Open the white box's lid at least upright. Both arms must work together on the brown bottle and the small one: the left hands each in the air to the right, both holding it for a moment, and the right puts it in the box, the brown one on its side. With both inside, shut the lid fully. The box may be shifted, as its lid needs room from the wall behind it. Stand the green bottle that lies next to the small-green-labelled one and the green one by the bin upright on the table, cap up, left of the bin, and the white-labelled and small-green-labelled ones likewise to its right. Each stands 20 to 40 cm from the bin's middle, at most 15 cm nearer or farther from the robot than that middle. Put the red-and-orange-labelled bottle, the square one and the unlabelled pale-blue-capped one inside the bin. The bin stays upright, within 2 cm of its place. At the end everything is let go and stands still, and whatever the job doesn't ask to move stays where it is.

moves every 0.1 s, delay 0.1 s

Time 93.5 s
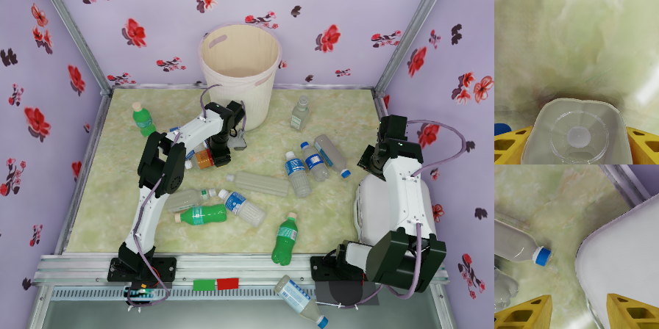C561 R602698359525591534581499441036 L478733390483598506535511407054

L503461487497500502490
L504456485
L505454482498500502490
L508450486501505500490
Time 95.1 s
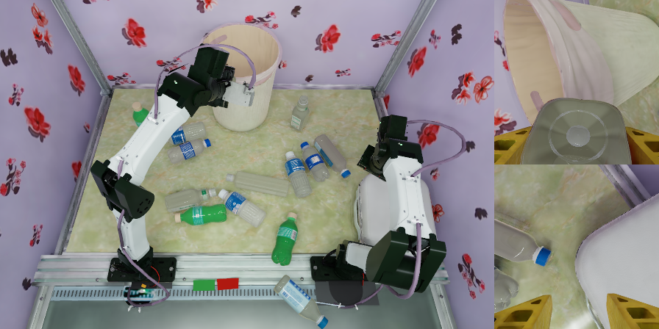C561 R602698359525591534581499441036 L492656407527559576482581444053

L534446560521498452490
L531471556508495449490
L526479546500493447490
L517475531496491448490
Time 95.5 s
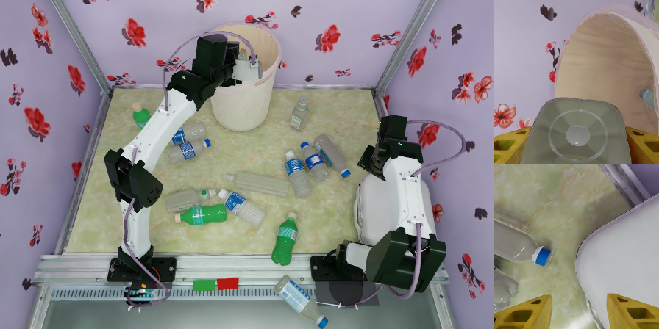C561 R602698359525591534581499441036 L500652425539539583512588453053

L511468522494490449490
L506477518491489453490
L504482515489488456490
L502483512489487458490
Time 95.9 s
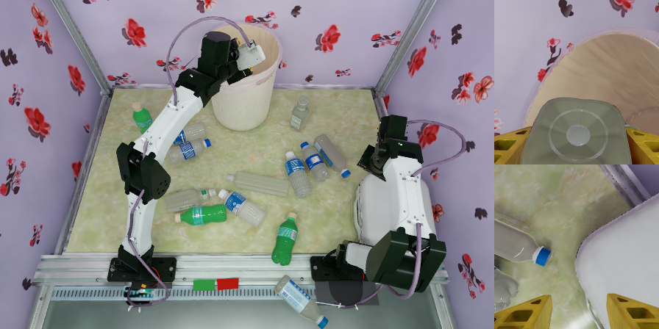C561 R602698359525591534581499441036 L503654432542535584549568446053

L501485510488487459490
L498488509487486460490
L496489508486485462490
L495491507486485464490
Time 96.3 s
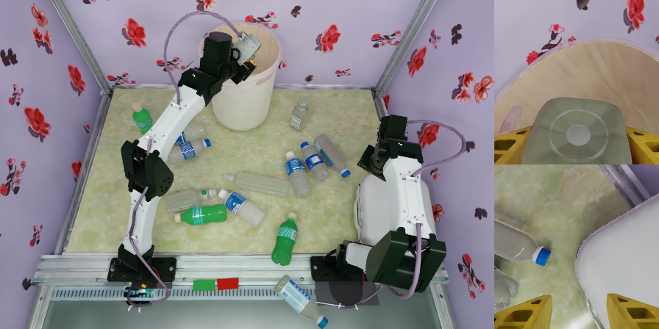C561 R602698359525591534581499441036 L503657435542537583574539445053

L495492506486484465490
L496491505490487472490
L496489505494489478490
L497485504499492484490
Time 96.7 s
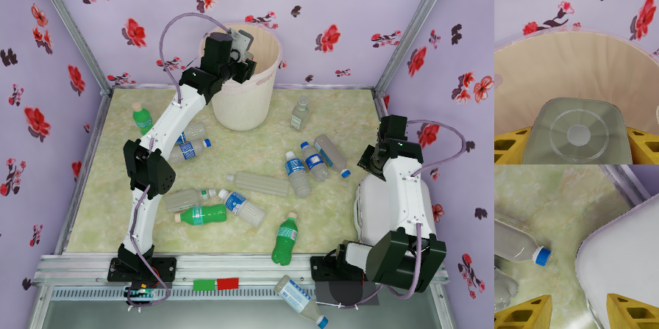C561 R602698359525591534581499441036 L503661435541541581587510451053

L497481504502494488490
L497480505504495491490
L497479505505496493490
L497479505506496494490
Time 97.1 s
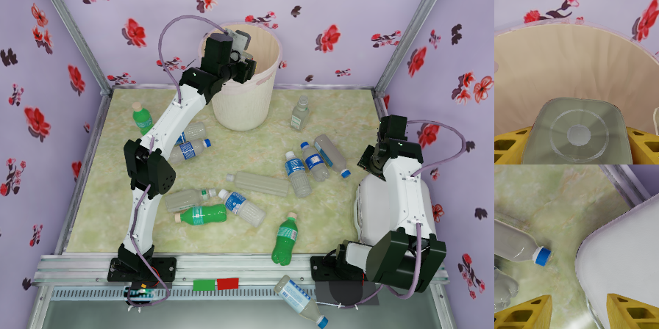C561 R602698359525591534581499441036 L503662435540543581589502454053

L498478505506496494490
L498479505506497494490
L498480505507498495490
L499486504505498497490
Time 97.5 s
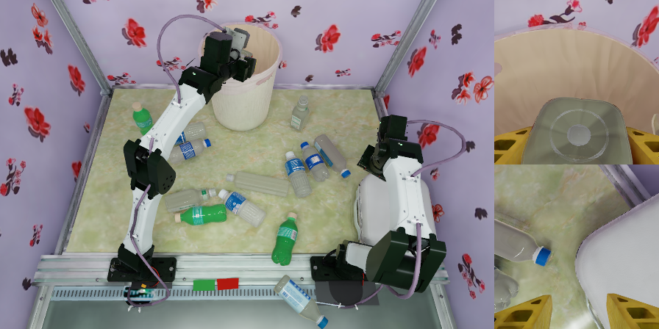C561 R602698359525591534581499441036 L502659436540540582590500456053

L499491502504499498490
L500495500
L500498499
L500501498
